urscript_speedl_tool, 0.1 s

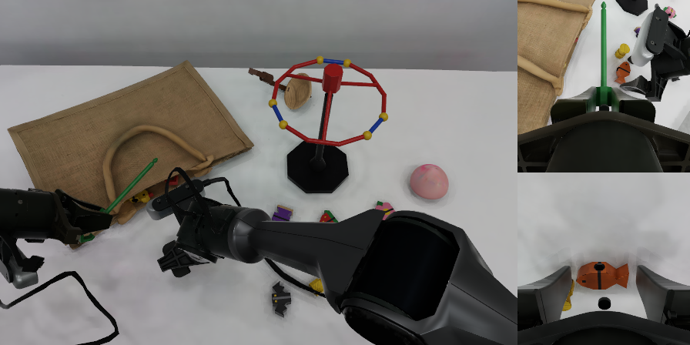R -108 674 283, -15 95 29, -87 1 -49, 69. L -251 565 286, 62 73 28, 69 -35 -63, 18. Camera 698, -2 84 54, 100 2 0

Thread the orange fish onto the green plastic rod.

speedl(in_tool([0.008, 0.001, 0.030, 0.00, 0.00, 0.00]), a=5) # right
rq_move(75) # right
speedl(in_tool([0.000, 0.000, 0.000, 0.00, 0.00, 0.00]), a=5) # left
rq_move(253) # left
